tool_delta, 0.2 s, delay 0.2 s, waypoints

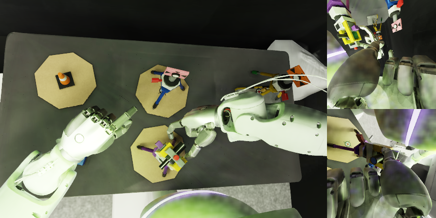R 179 638 -2, -21 70 -68, 40 -57 -72, 68, tips -59 -50 202, -58 -131 201, -29 -73 101, -9 -77 96, 11 -85 87. L 19 554 71, 68 50 53, 15 -81 57, 30, tips -45 77 196, -45 115 195, -23 80 98, -2 81 92, 15 86 84. Camera 857, 19 97 16, 98 -19 0

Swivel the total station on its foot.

R500505503504495505502t500499500i500501500 L500500500500500500502t500501500i500499500r500500500
